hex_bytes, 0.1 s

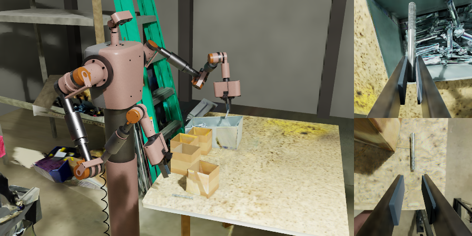R -45 757 1398, 35 93 -10, -26 -1 -97, 21. L 288 670 1978, 11 98 -17, -89 17 42, 9. Camera 862, 0 34 94, 100 0 0

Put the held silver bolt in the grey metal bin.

8068067FE8037F87F7BCE800800800800800800FFF
